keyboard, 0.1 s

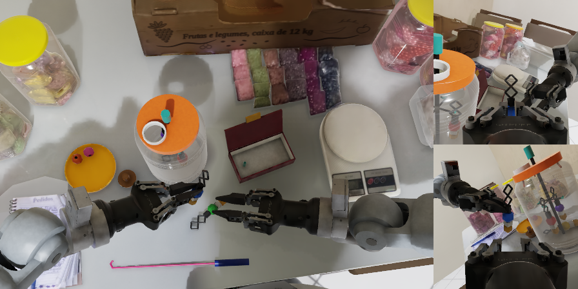R 5 849 165, -97 18 15, 21 47 86, 32. L -39 805 189, 84 38 38, 48 -22 -85, 12. Camera 980, 0 95 33, 100 0 0

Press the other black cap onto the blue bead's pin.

R> a2 r9 w4 q1 l2 L> a7 r3 s1 e1 j1 x12
